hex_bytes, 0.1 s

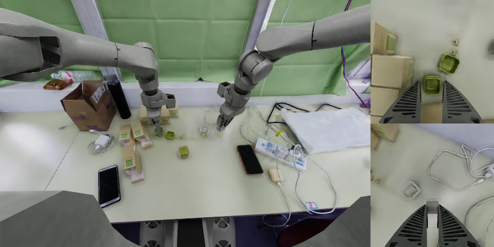R 184 542 479, -7 99 14, 89 0 45, 24. L -130 595 495, 1 100 0, 25 0 -97, 55. Base. Head 0 48. Camera 619, 1 74 67, 100 -1 0

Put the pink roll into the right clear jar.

7FA7FC83E800800800D6180D800801800800800987800800800800800
